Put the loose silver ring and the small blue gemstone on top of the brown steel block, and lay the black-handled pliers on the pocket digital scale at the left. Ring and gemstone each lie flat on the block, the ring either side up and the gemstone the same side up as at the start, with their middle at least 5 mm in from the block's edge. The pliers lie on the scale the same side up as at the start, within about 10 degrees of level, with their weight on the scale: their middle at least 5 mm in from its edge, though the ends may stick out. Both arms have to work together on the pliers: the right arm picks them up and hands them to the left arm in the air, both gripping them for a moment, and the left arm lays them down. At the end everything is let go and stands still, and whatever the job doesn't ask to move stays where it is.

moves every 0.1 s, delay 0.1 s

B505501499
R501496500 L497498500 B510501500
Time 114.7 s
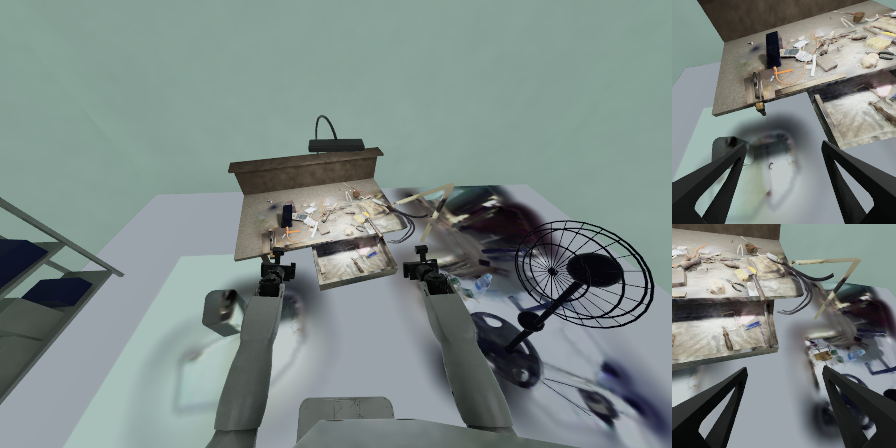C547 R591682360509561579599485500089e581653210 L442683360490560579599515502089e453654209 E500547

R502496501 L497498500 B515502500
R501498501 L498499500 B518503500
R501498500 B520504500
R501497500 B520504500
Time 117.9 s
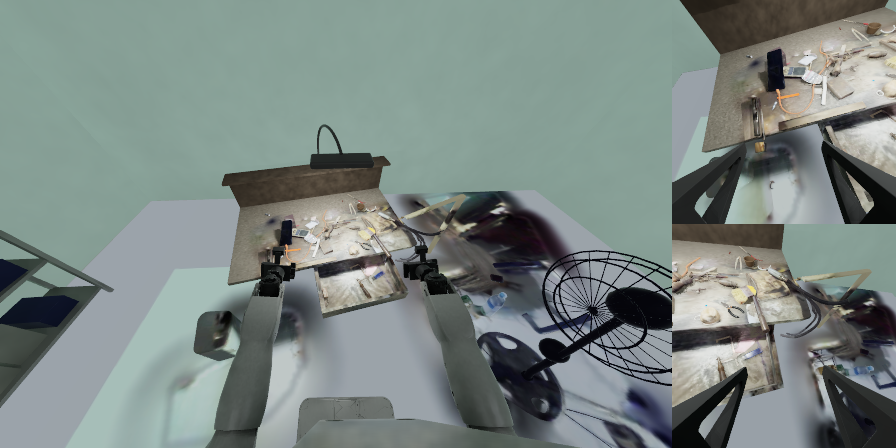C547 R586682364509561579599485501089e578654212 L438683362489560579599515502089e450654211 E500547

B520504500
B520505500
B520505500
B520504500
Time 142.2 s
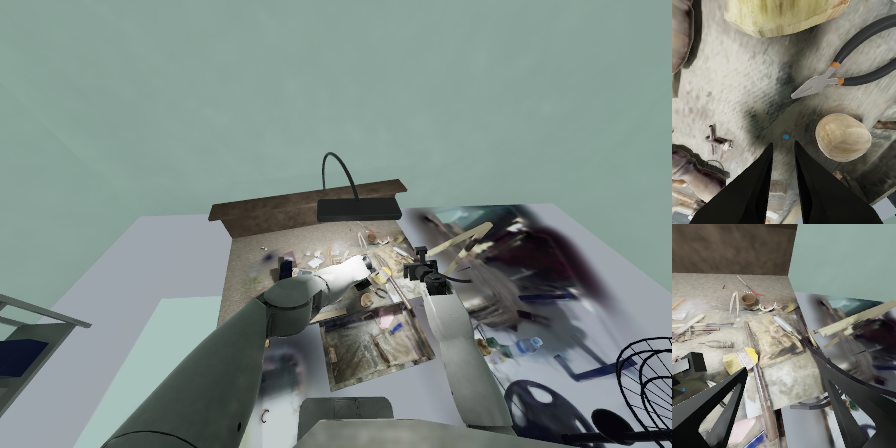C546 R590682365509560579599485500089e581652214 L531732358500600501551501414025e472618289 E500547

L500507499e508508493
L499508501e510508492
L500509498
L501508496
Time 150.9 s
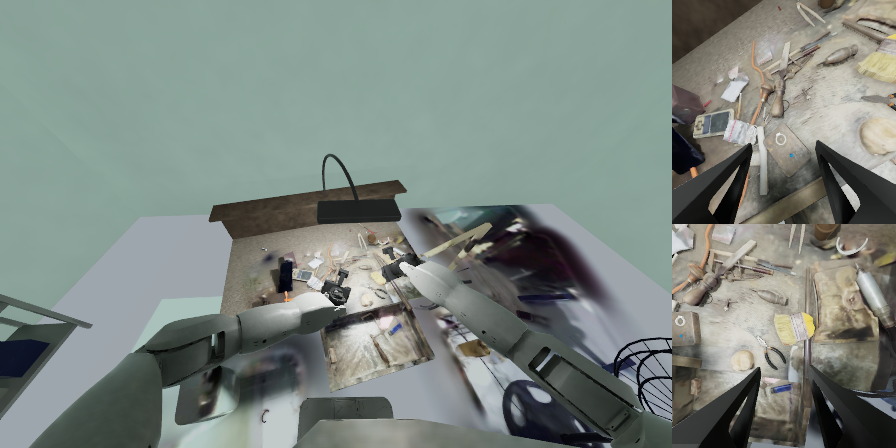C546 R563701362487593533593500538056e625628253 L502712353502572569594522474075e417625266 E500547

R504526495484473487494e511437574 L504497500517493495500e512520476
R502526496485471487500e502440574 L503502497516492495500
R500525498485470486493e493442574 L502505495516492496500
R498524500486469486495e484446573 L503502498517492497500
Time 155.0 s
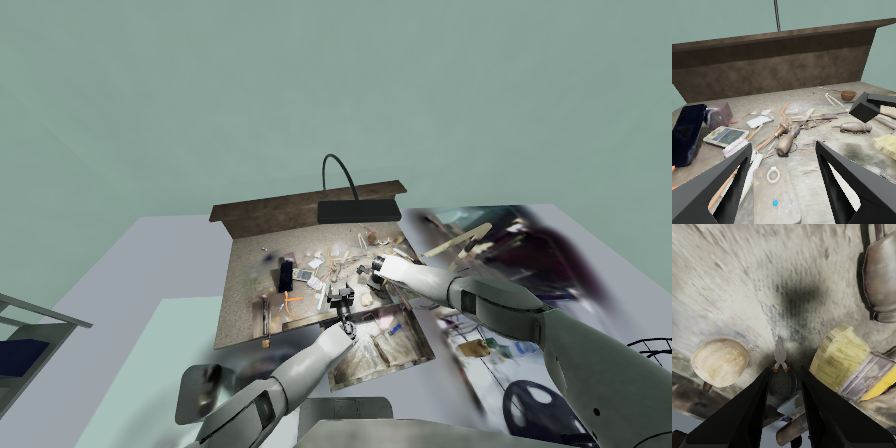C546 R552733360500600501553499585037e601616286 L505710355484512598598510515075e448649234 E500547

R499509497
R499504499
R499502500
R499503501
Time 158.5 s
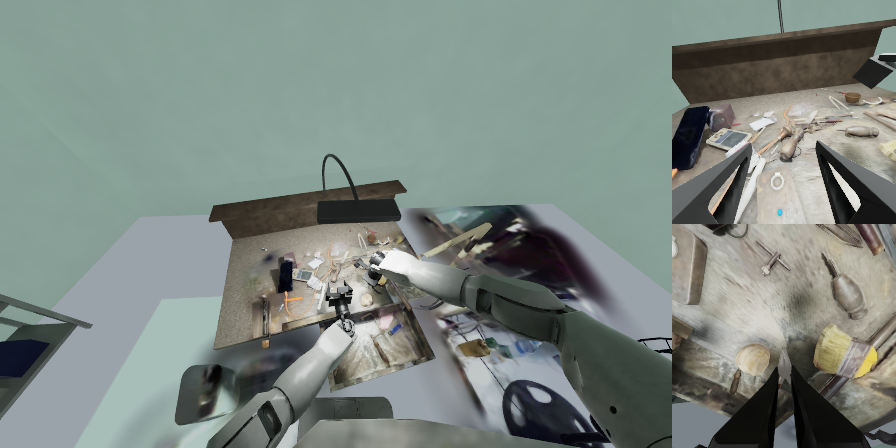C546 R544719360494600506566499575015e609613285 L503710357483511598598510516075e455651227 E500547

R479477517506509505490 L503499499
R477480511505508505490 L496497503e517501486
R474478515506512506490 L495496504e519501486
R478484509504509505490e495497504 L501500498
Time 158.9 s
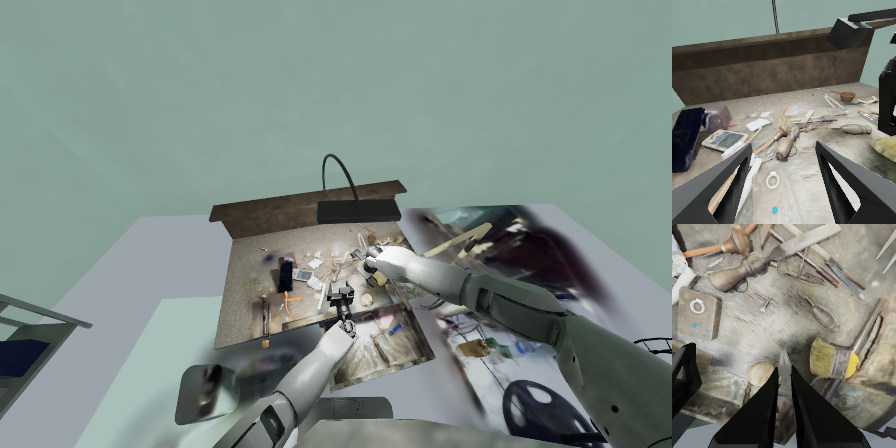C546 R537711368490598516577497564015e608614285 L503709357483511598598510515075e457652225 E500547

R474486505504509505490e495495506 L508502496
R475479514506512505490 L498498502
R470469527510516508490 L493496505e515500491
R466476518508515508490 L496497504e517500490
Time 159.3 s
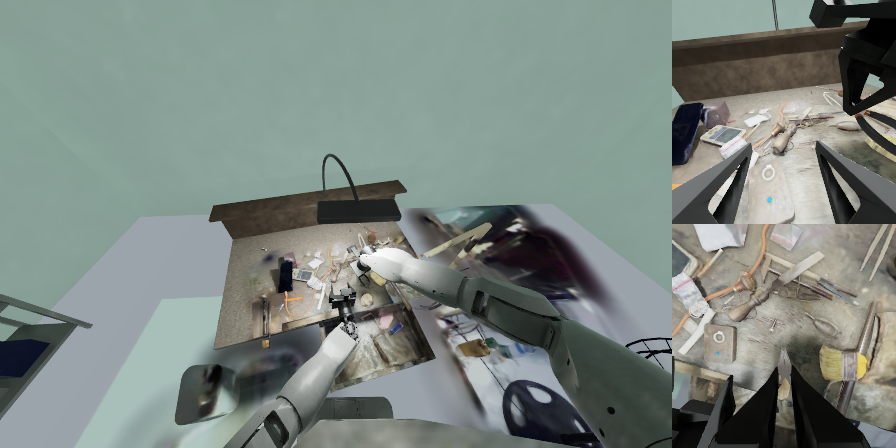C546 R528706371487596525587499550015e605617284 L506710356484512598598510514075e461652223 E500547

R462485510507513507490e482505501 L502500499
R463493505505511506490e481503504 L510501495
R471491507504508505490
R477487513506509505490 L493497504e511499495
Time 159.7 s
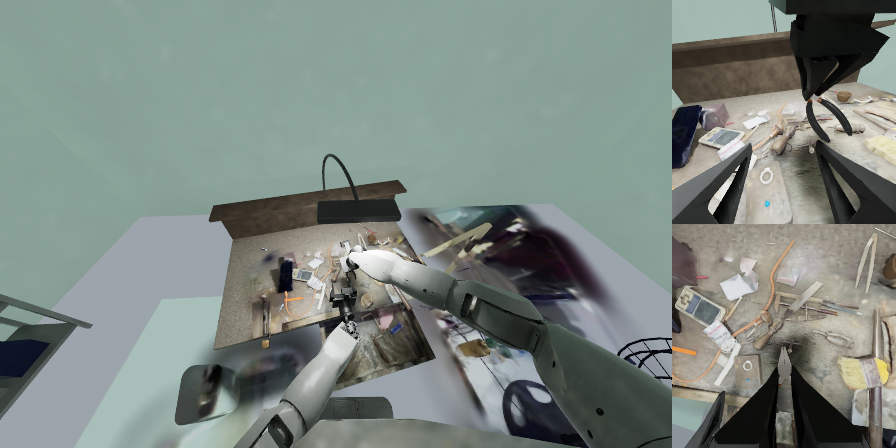C546 R515703374484592535594503534015e599620283 L507710355484512598598509515075e464652221 E500547

R479488512505509506490 L498496504e512499495
R482493507504507504490 L502498500
R483496504503505503490 L507500497
R489497503502504502490
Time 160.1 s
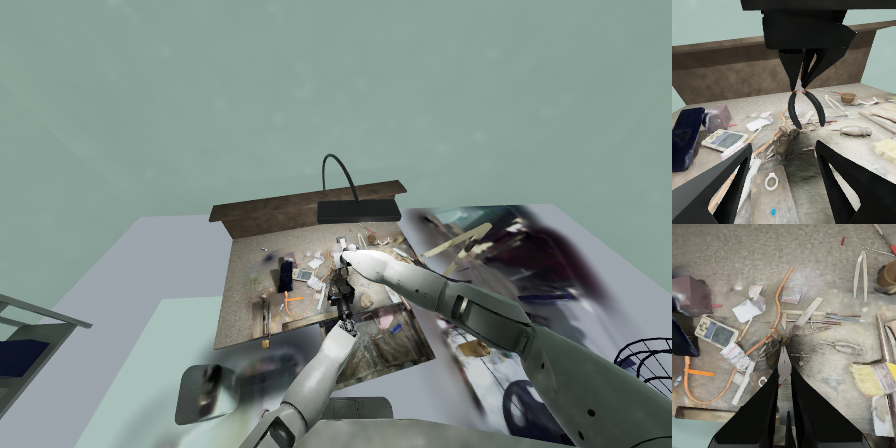C546 R507699377482589543597508524015e593623282 L506709356484511598598510515075e466652220 E500547

R492496505502504502490 L495499502
R493494507502504502490 L496498503
R493493507503504501490 L499498501e508499497
R491492507503504502490 L501498501e508499497
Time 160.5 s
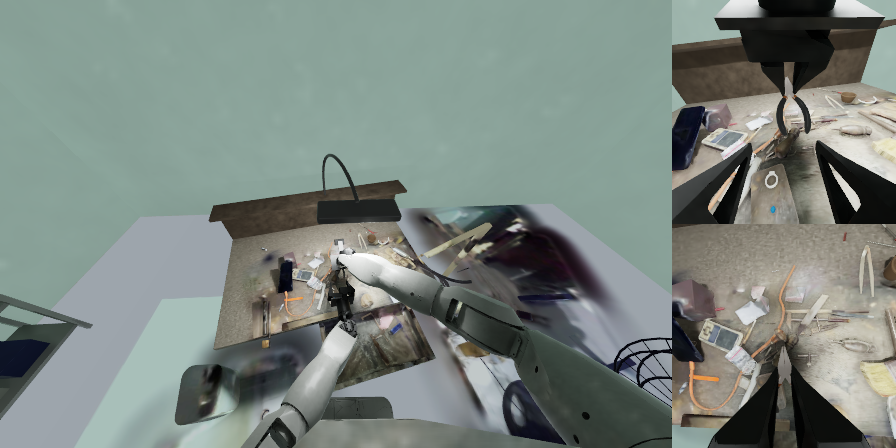C546 R505701377483588545598509519015e590625281 L505709357484511598598510515075e467652219 E500547

R490493506502504502490
R494493505501503501490 L503499499
R496494503 L498498501
R499494504 L498498501
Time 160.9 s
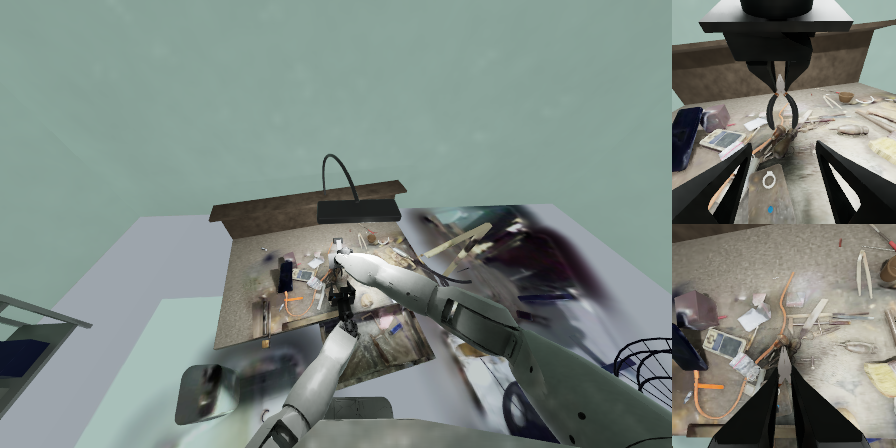C546 R502700378484587547598510516015e588625281 L506709357485511598598510514075e468652219 E500547

R501494505 L499498501
R501494505
R501494505
R500495504
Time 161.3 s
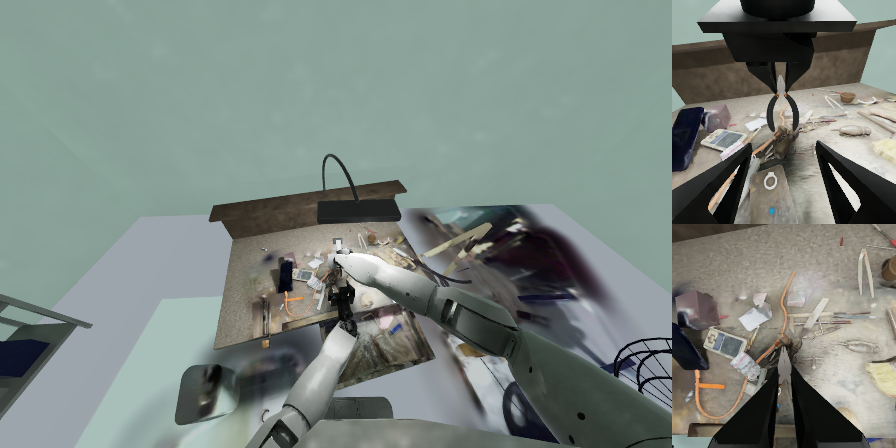C546 R502700378484587547598510515015e588625281 L505709357484511598598510515075e468652219 E500547

R500497502
R500497502
R500497501
R500497501
R500498501
R500498501
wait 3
L499496509500497499500
L498494517501495497500
L501494514501496497500
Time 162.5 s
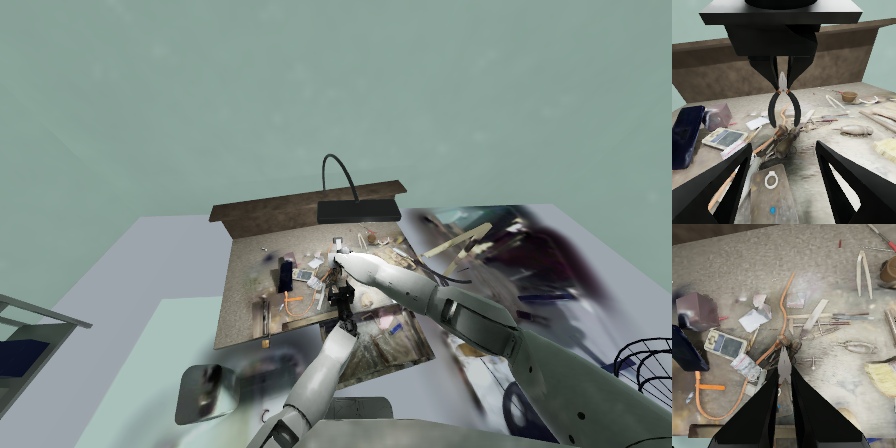C546 R502700379484586548598510515015e588625281 L505710357482512598598510517075e469652219 E500547

L501488516
L499489515
L497491514
L498492511
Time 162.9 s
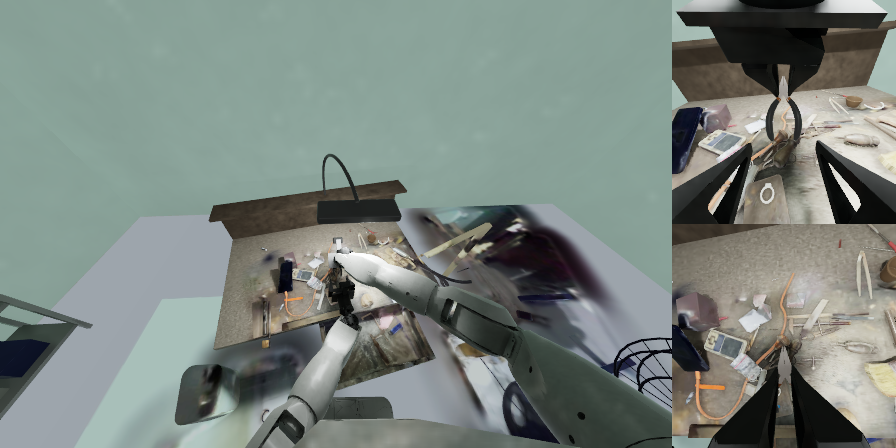C546 R502700379484586548598510515015e588625281 L505708362480512597598508519075e472652223 E500547

L499493509
L499495507
L499494508
L499493509
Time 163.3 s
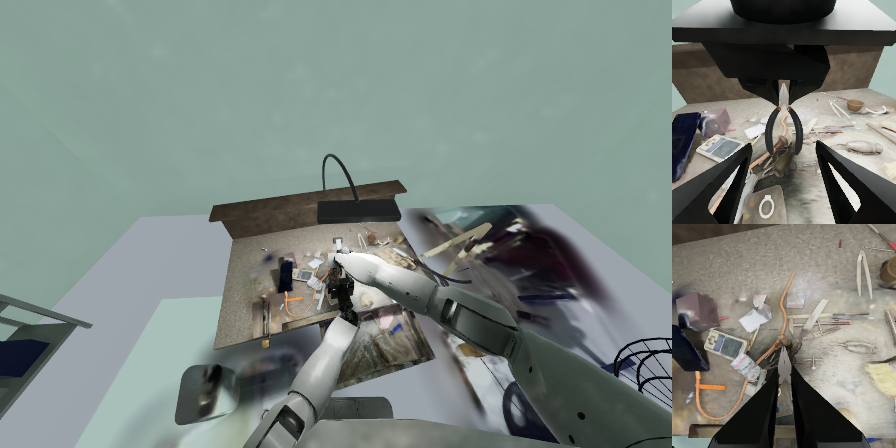C546 R502700379484586548598510515015e588625281 L504706365480512597598507519075e472651225 E500547

L499493510
L499494508
L499496505
L500497503
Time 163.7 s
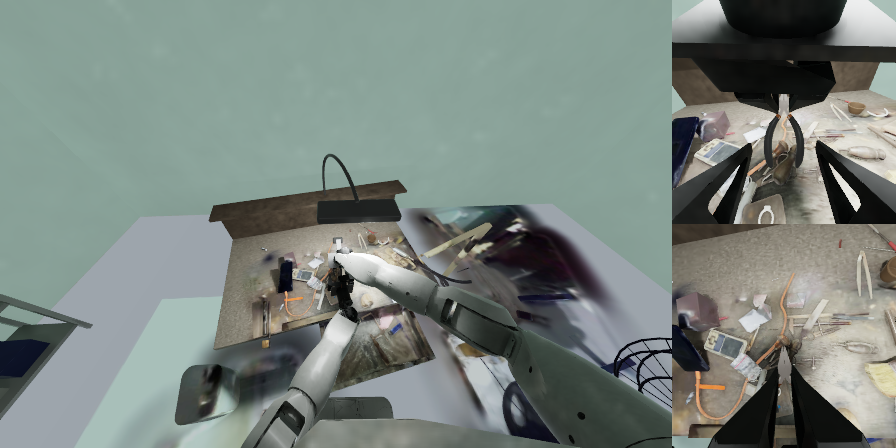C546 R502700379484586548598510515015e588625281 L504705367480511597598507519075e472651226 E500547

L500498502
L500498502
L500498502
L500497501
L500498501
hold
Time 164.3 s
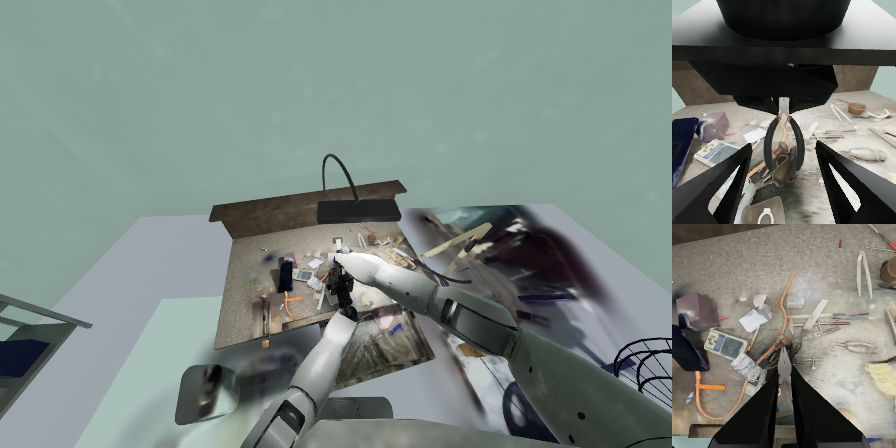C546 R502700379484586548598510515015e588625281 L504705368480511597598507520075e472651227 E500547

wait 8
L500498500500500500460
L500499499500500500460
L500499500500500500460
L500498500500500500460
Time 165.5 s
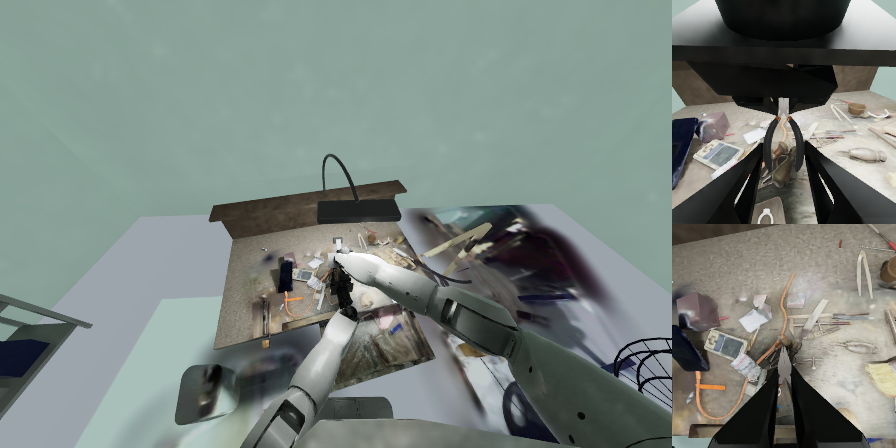C546 R502700379484586548598510515015e588625281 L504705368480511597598507520047e472651227 E500547

L500499500500500500460
L500499499500500500460
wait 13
R501499500500500500528
R501499500500500500528
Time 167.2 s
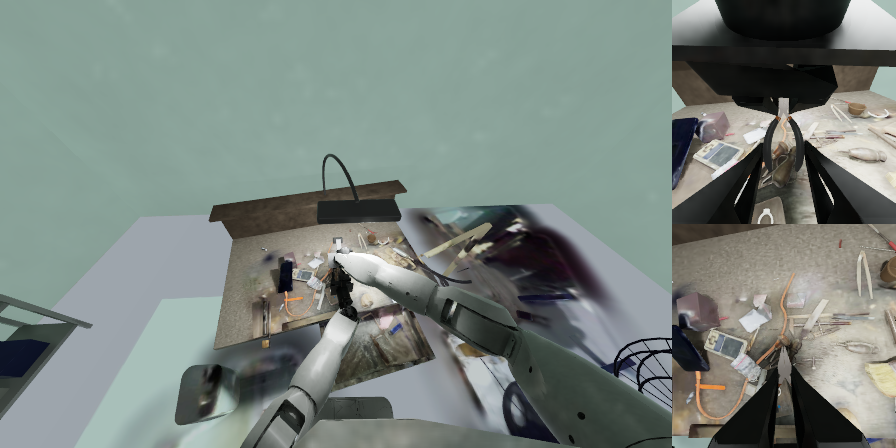C546 R502700379484586548598510515016e588625281 L504705368480511597598507520047e472651227 E500547

R501499500500500500524
R500499500500500500506 L500498501
L500498501
hold
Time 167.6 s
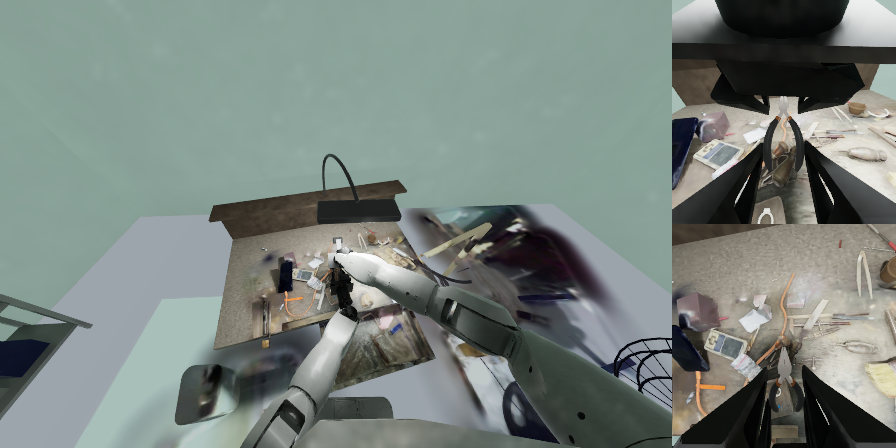C546 R502699379484586548598510515041e587625282 L504705368480512597598507519047e472651226 E500547

hold
R500494506 L499503491
R499489512 L498508483
R499484518 L487510483494498498490
R499482520 L475509486488497496490
R507484514501499501500 L465502493485496494490
R516487508502498500500 L459499496486496494490
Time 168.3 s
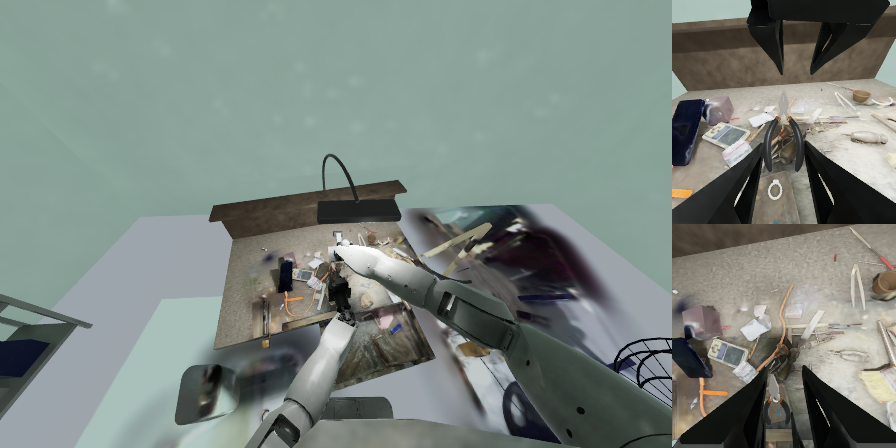C546 R502694385484586548598510515041e587622284 L499710362478525594598505521047e470652221 E500547

R515494503 L471496499491497496490
R527499497502498499500 L474500500491497497490
R533500493502497499500 L471504501487497495490
R532501493e527503486 L478503500490498495490
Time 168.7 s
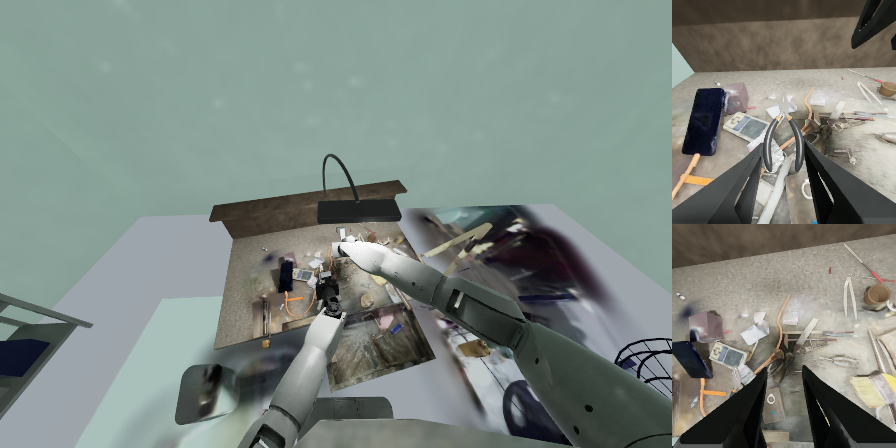C546 R507690387481584551598511518041e592621284 L486710362475541588597503526047e464653218 E500547

R529502493502499498500e522503486 L473501506495498498490
R527504490 L469507509495499498490
R524502487501497500500 L465510511494499498490
R518501493 L474502511497499500490
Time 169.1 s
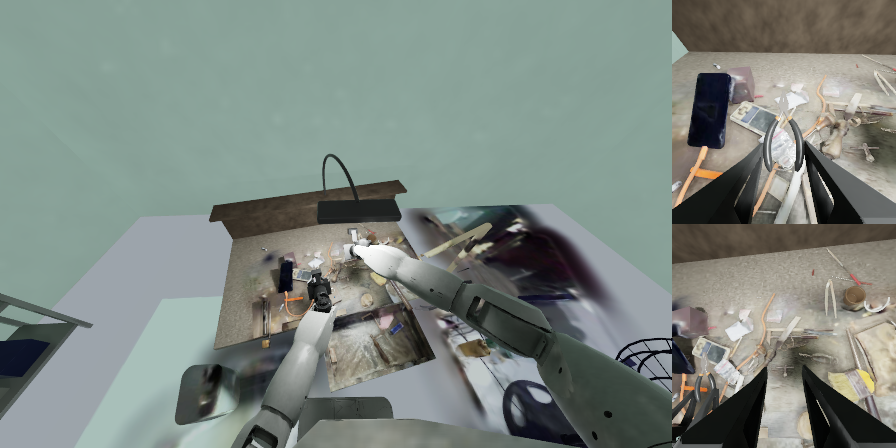C546 R519690385482583553598509520041e602621280 L476714362476552582596500528047e461653218 E500547

R518500495502499500500 L476501513497499500490
R519499495 L478505513496499498490
R520501493501499499500 L478505514497499498490
R519502494501498499500 L479503513498499499490
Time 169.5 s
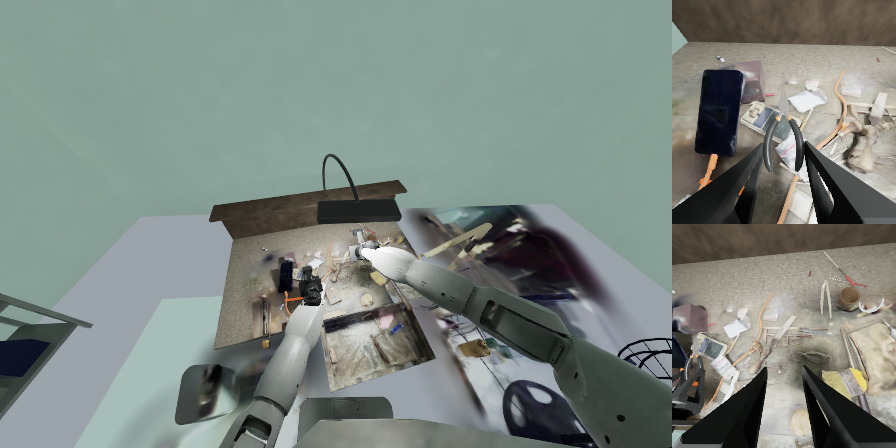C546 R525689384480581554597509522041e609620278 L467717366476557579596500529047e458652222 E500547

R513501496 L484501510
R509501496e506501493 L489504507499499500490
R507501496e504502493 L493505505
R505503494 L495506505499500499490
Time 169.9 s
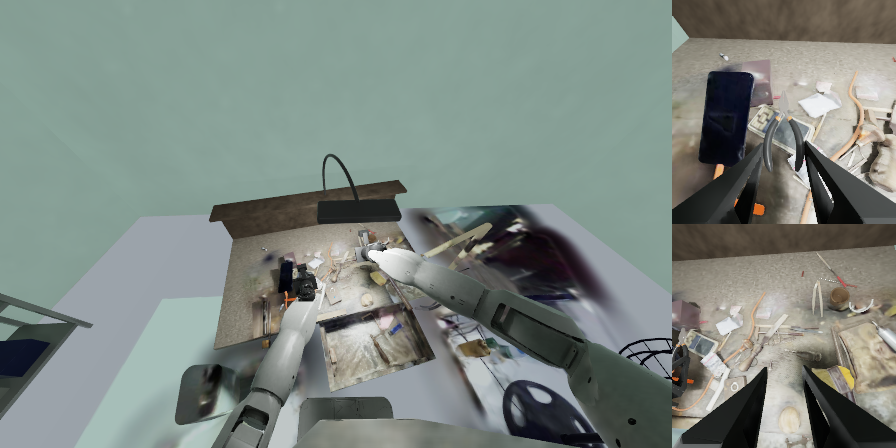C546 R531689383480581556597508523041e614620276 L461720369475559577595500530047e457652226 E500547

R504501495500499500500 L495504505
R505501496 L495502505
R507501497 L494501505500500500490
R506501497 L494502505
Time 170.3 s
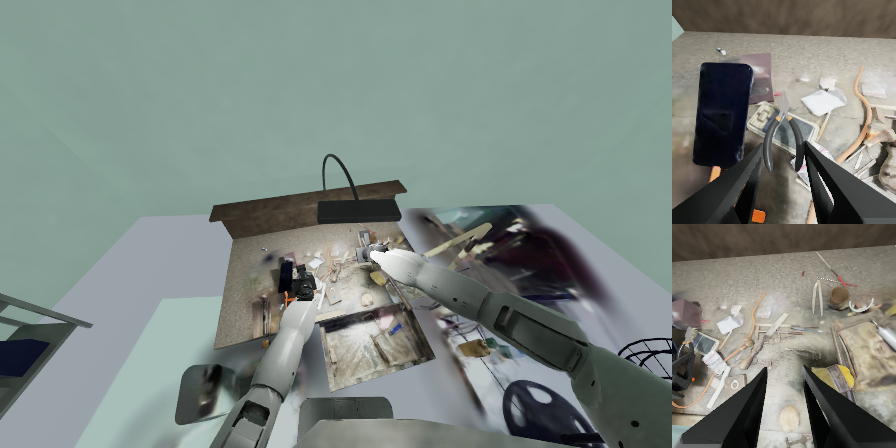C546 R532689382480581556597508524041e615620274 L460723370476560576595500530047e457651228 E500547

R504501497500499499500 L494502504
R502500498 L495498504
R501501498 L497497503
R500501498 L498497503
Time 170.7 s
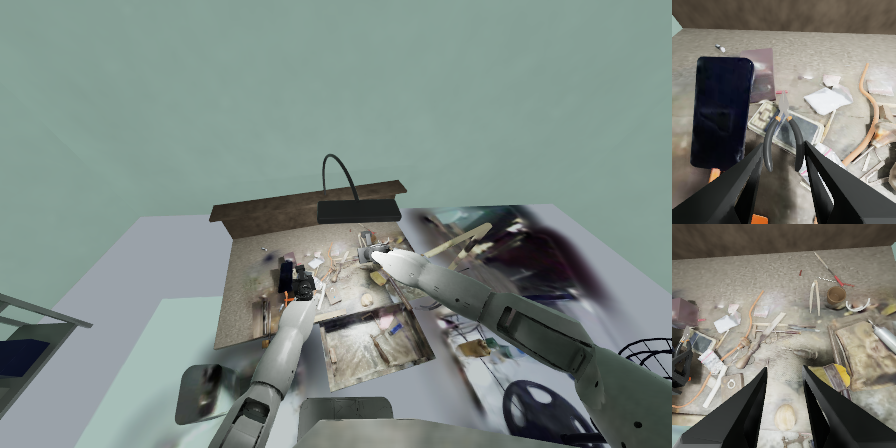C546 R534689382480581556597507524041e616620274 L459725370476560576595500530047e456651229 E500547

R499501498 L498496503
R499501498 L499496503
L498496503
L499497502
L499497502
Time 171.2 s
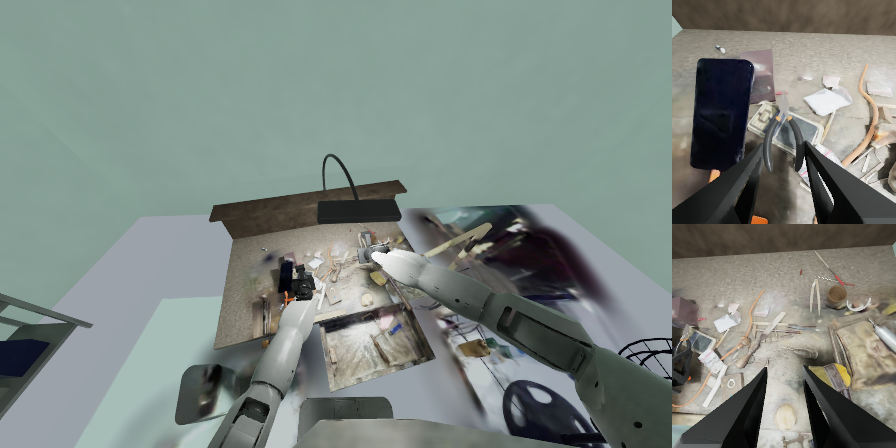C546 R534690382480581556597507524041e616620274 L459724370476560576595500530047e456651229 E500547

L499498501
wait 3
L499504502
L497508503
L497509503
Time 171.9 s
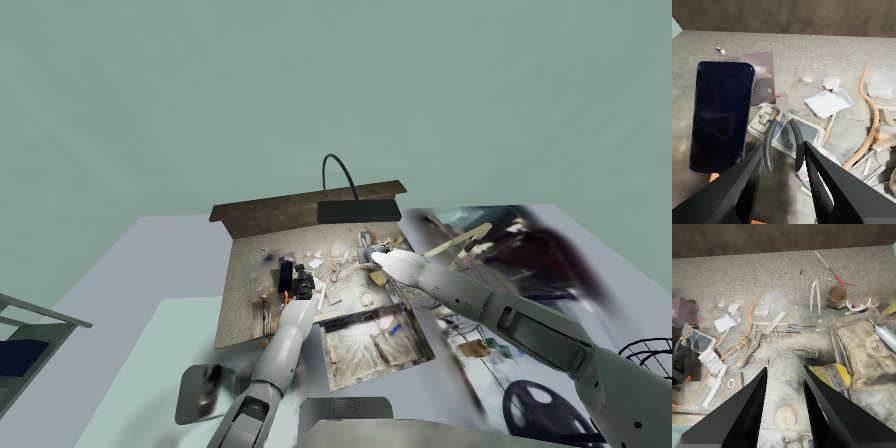C546 R534690382480581556597507524041e616620274 L458725371476560577595500530047e456651230 E500547

L500508502
L502507501
L503505501
L503504500
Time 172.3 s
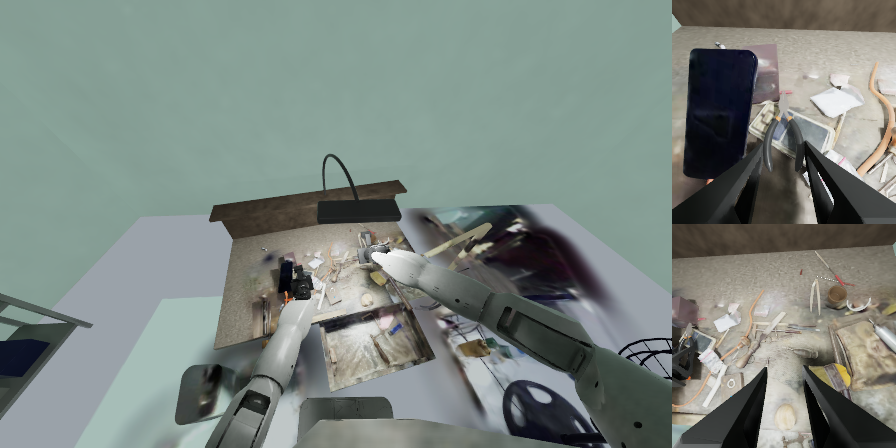C546 R534690382480581556597507524041e616620274 L456729372476560576595500531047e456650232 E500547

L504504500
L505504500
L505503500
L505501500
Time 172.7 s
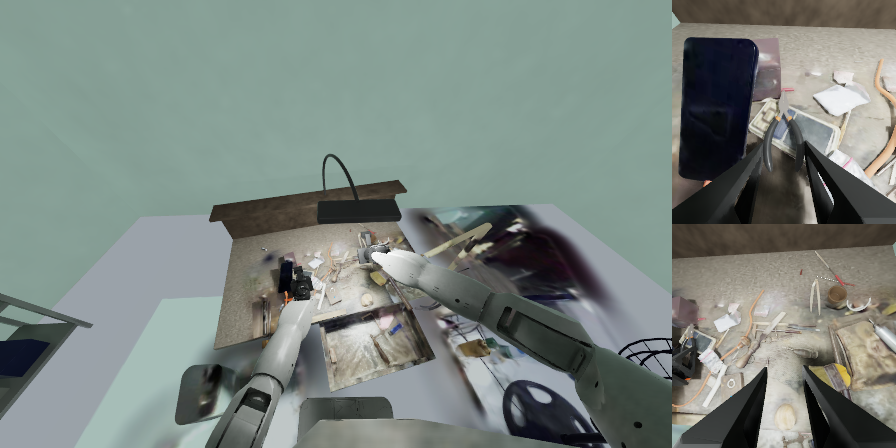C546 R534690382480581556597507524041e616620274 L455731372475560576595500531047e456650233 E500547

L505499501
L504499501
L505498501
L504499500
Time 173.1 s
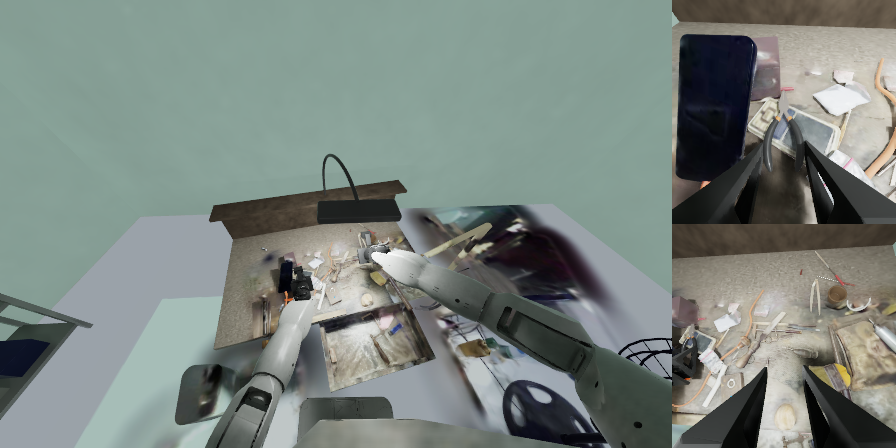C546 R534690382480581556597507524041e616620274 L456731372475560576595500531047e457650233 E500547

L502499499
hold
hold
hold
L500500499499499500514
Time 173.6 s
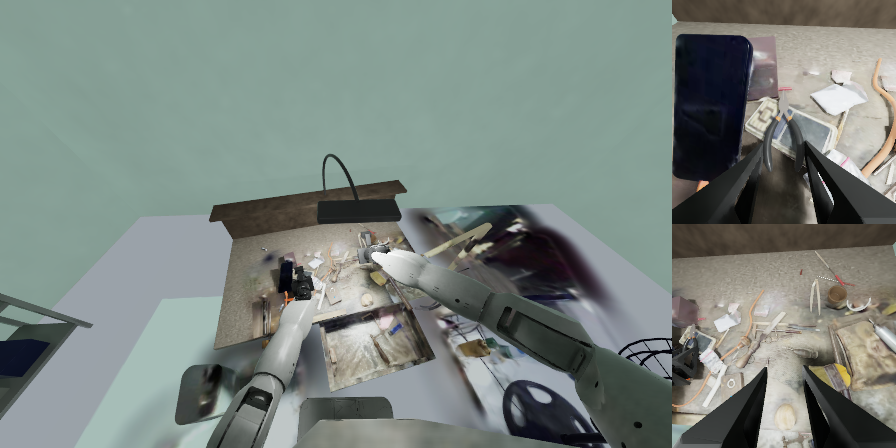C546 R534690382480581556597507524041e616620274 L456731372476560576595500531047e457650234 E500547

L500500499499499500510
L500499500500500500509
hold
L499499500
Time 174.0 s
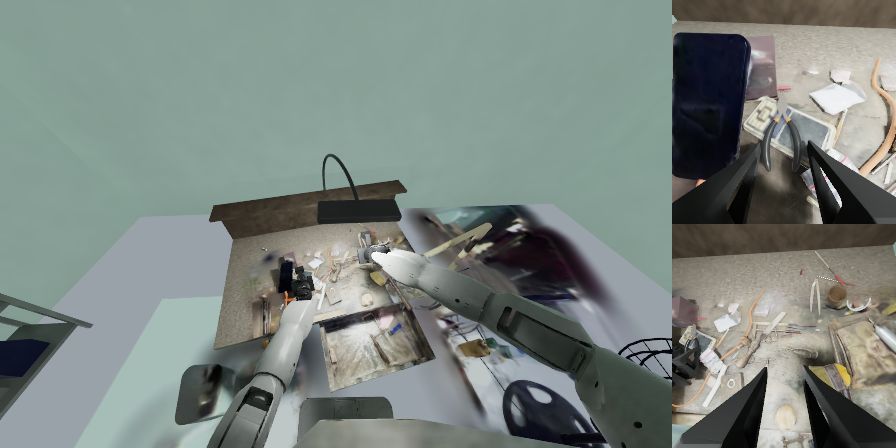C546 R534690382480581556597507524041e616620274 L457731372476560576595499531055e457650233 E500547

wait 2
L499498500
L499495500
L500490500
L500488499
L500486499
L500481490
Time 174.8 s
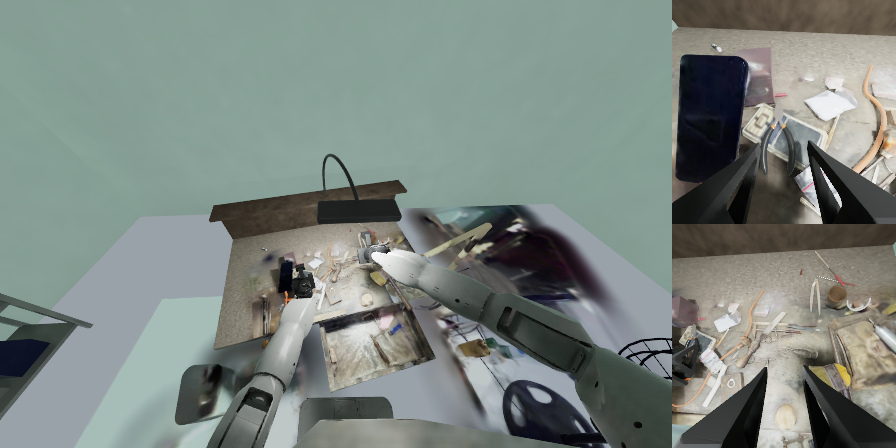C546 R534690382480581556597507524041e616620274 L458727373476559577595499530055e457650232 E500547

L502474483
L506467475
L509466468
L510472469
